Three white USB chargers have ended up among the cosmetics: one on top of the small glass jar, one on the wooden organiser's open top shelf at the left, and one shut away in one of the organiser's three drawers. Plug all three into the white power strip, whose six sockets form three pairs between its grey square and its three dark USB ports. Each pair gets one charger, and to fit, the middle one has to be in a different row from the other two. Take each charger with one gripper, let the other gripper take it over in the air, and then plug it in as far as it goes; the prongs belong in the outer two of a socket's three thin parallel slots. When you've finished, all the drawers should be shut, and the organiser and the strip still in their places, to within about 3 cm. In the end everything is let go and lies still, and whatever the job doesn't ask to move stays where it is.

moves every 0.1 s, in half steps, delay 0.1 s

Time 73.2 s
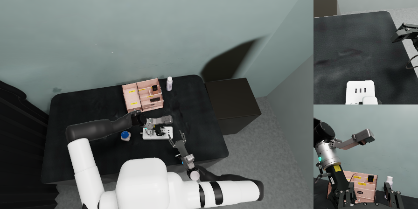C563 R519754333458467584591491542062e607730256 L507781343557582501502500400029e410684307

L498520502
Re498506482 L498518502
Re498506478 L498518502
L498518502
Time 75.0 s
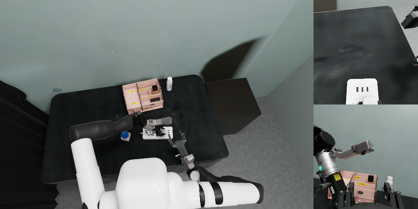C563 R519753333458466584591492542062e606731253 L506787344557582501502500400028e412688308

L501508506
L500506500
hold
L500504498
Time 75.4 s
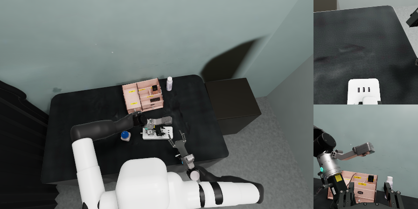C563 R519753333458466584591492542062e606731253 L506788345557582501502500400028e413689308

L500504498
L500504498
hold
L502504500
hold
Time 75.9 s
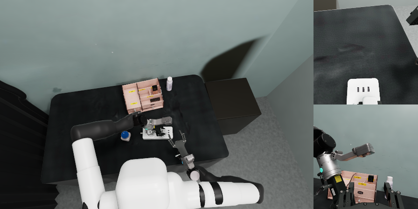C563 R519753333458466584591492542062e606731253 L506789345557582501501500400028e413689308

L500504500
hold
hold
L500502500
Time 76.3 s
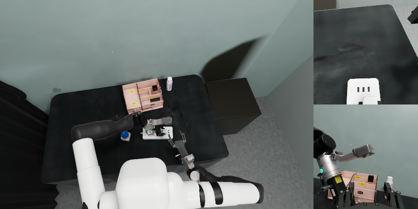C563 R519753333458466584591492542062e606731253 L506790345557582501501500400028e413690308

L500506500
L500508500
L500510500
L500500500
L500500500
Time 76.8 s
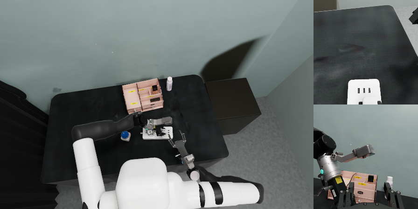C563 R519753333458466584591492542062e606731253 L507790345558582501501500400028e413690308

hold
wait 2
L500498500
L500494500
L498494496
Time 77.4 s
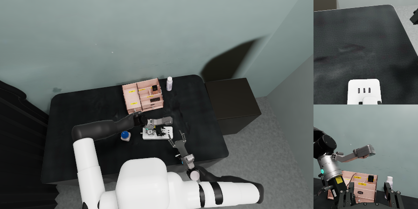C563 R519753333458466584591492542062e606731253 L507790345557582501501500400028e413690309

L497496494
L498498496
hold
L500500500
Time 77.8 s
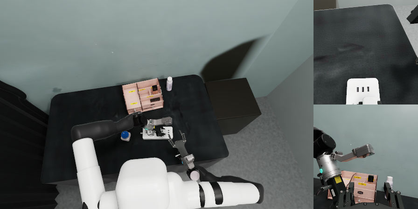C563 R519753333458466584591492542062e606731253 L506790345557582501501500400028e413690308

hold
L502502500
hold
L500504498
hold
L500504500
hold
L500504500
hold
L500506500
L500510500
L500512500
L500512500
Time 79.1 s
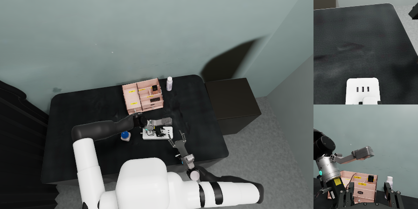C563 R519753333458466584591492542062e606731253 L506791345557582501501500400028e413690308

L500508500
L500506500
L500504500
L500504500
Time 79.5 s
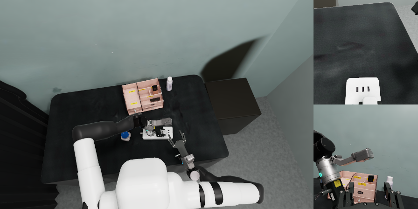C563 R519753333458466584591492542062e606731253 L506793345557582501502500400028e413691309

L500504500
L500504500
L500504500
L500504500
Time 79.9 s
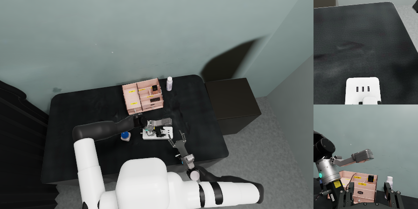C563 R519753333458466584591492542062e606731253 L506793344557582501501500400028e414692309

L500504500
hold
L500504500
L500504500
L500504500
L500504500
L500506500
L500506500
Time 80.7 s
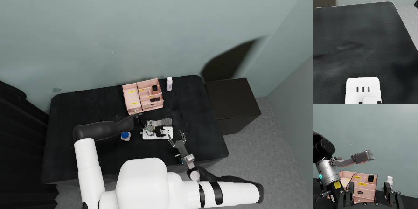C563 R519753333458466584591492542062e606731253 L507794345558582501501500400028e414692309

L498506500
L500500500
hold
L500498500
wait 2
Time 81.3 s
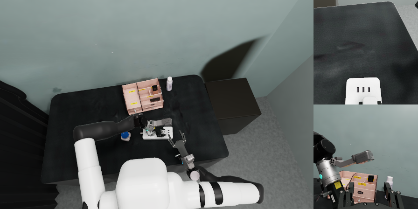C563 R519753333458466584591492542062e606731253 L507794345557582501501500400028e414692309

L500500500500500500514
L500500500500500500512
L500500500500500500510
hold
hold
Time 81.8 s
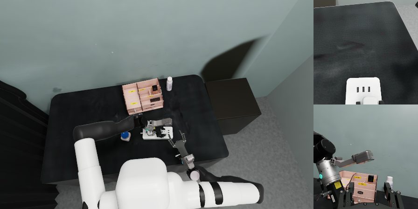C563 R519753333458466584591492542062e606731253 L507794345557582501501500400039e414692309

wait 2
L498464500
L498426500
L475416506
L451430506
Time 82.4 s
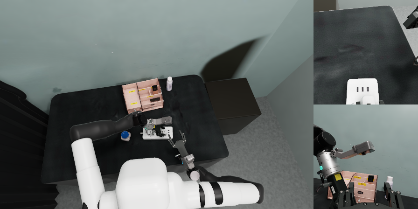C563 R519753333458466584591492542062e606731253 L506785345557582501501500400039e411687307

L435452508
L437466508e448484471
L447476505e456494476
L472486503
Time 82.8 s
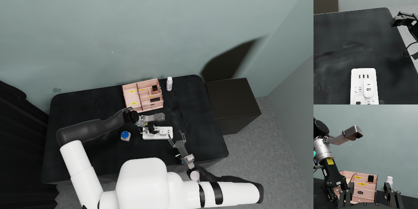C563 R519753333458466584591492542062e606731253 L494776346557582501501500400039e402681302

L478488502
L476488500
L474488504
L478492502
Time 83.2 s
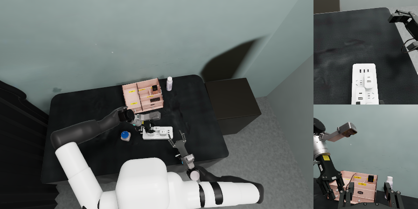C563 R519753333458466584591492542062e606731253 L489774346557582501501500400039e398680300

L482492500
L484494499
L486494501
L486494501
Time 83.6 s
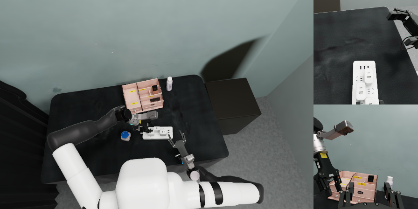C563 R519753333458466584591492542062e606731253 L486772347557582501502500400039e396679298

L486494501
L490496499
L496500500
hold
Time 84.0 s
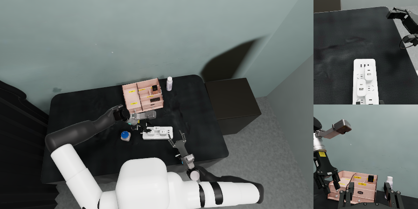C563 R519753333458466584591492542062e606731253 L484771347557582501502500400039e395678297

hold
hold
hold
hold
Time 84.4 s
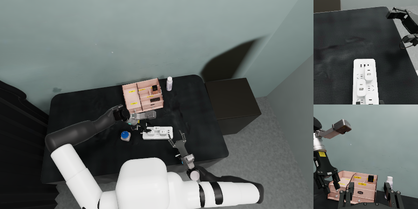C563 R519753333458466584591492542062e606731253 L484771347557582501501500400039e395678297

hold
hold
hold
hold
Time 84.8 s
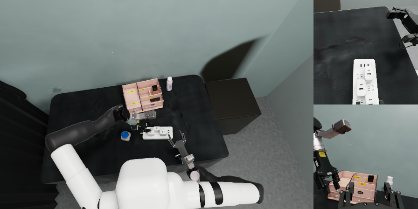C563 R519753333458466584591492542062e606731253 L484771347557582501501500400039e395678297

hold
hold
hold
hold
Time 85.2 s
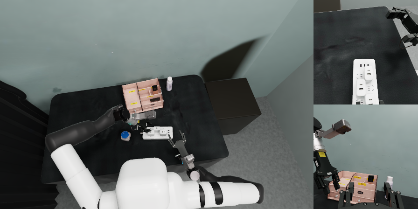C563 R519753333458466584591492542062e606731253 L484771347557582501501500400039e395678297

done
